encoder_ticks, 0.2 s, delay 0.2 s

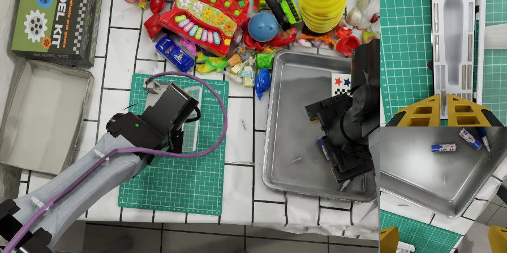R joints -2 94 86 -83 0 62, 286 -237 179, -1 0 -100, -90 -44 1, 78. L joints -33 98 59 -35 -10 -31, 306 65 52, 31 0 -95, 0 -100 0, 2. Camera 143 -13 849, 21 2 -98, 10 -99 0
2026,3118,3027,1106,2046,2756,78,1673,3165,2714,1646,1939,1693,2

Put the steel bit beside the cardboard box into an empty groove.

2026,3118,3027,1106,2046,2756,78,1659,3177,2711,1641,1936,1680,0
